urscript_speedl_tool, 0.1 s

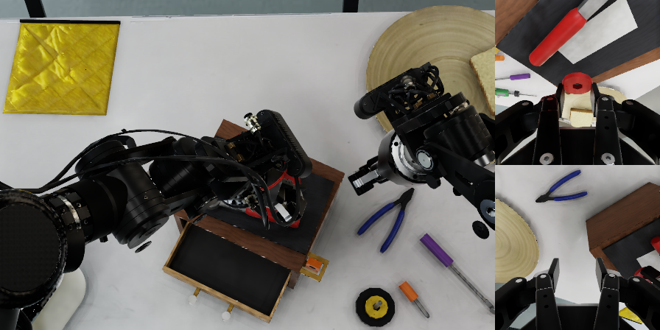R 179 963 335, -13 97 22, -86 0 -51, 47. L 60 989 325, 44 86 26, -49 -1 87, 33. Camera 1175, 0 94 33, 100 0 0

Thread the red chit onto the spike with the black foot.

speedl(in_tool([0.004, 0.000, 0.001, 0.00, 0.00, 0.00]), a=5) # right
rq_move(116) # right
speedl(in_tool([0.000, 0.012, 0.044, 0.00, 0.00, 0.00]), a=5) # left
rq_move(255) # left
